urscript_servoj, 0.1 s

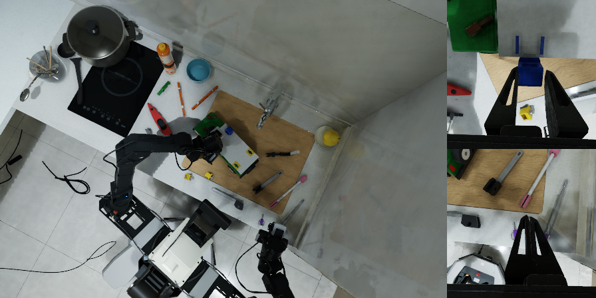R joints 51 59 -40 -1 -35 2, 296 -201 200, 67 24 -70, 34 -94 0, 0. L joints -38 89 -83 38 27 -20, 369 183 156, 36 -4 -93, -10 -100 1, 24. Camera 237 8 1458, 12 10 -99, 65 -76 1
servoj([0.8855, 1.0301, -0.6903, -0.0205, -0.6100, 0.0320]) # right
rq_move(255) # right
servoj([-0.6685, 1.5525, -1.4512, 0.6646, 0.4771, -0.3574]) # left
rq_move(190) # left

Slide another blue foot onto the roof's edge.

servoj([-0.6661, 1.5686, -1.4420, 0.6466, 0.4895, -0.3616]) # left
rq_move(255) # left
